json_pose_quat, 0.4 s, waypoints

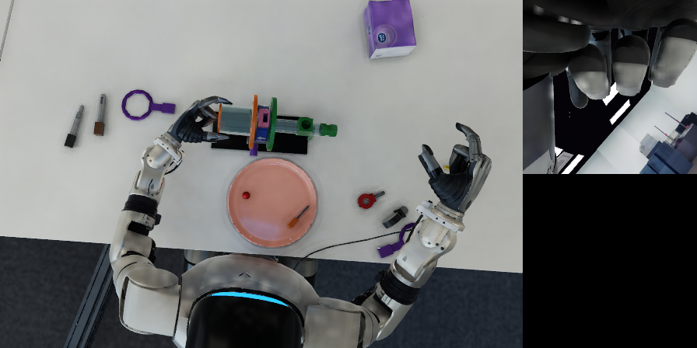R 302 -278 268, 80 56 -20, -57 63 -53, 47, tips -16 -67 127, -16 -128 125, -1 -82 78, 13 -84 74, 29 -88 66. L 326 87 98, 6 -98 17, 100 7 1, 55, tips 17 56 136, 15 125 135, 20 80 83, 32 82 74, 44 86 63. Camera 132 -11 899, 12 2 -99, 13 -99 0
{"right": {"position": [0.302, -0.278, 0.268], "rotation": [0.634, -0.430, 0.643, 0.014], "gripper": 0.047, "thumb": [-0.016, -0.067, 0.127], "index": [-0.016, -0.128, 0.125], "middle": [-0.001, -0.082, 0.078], "ring": [0.013, -0.084, 0.074], "little": [0.029, -0.088, 0.066]}, "left": {"position": [0.326, 0.087, 0.098], "rotation": [0.559, 0.443, 0.469, -0.520], "gripper": 0.055, "thumb": [0.017, 0.056, 0.136], "index": [0.015, 0.125, 0.135], "middle": [0.020, 0.080, 0.083], "ring": [0.032, 0.082, 0.074], "little": [0.044, 0.086, 0.063]}}

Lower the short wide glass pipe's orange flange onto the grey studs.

{"right": {"position": [0.301, -0.278, 0.268], "rotation": [0.634, -0.429, 0.643, 0.015], "gripper": 0.048, "thumb": [-0.016, -0.068, 0.127], "ring": [0.013, -0.084, 0.073]}, "left": {"position": [0.326, 0.088, 0.092], "rotation": [0.558, 0.439, 0.475, -0.520], "gripper": 0.012, "middle": [0.020, 0.080, 0.082]}}
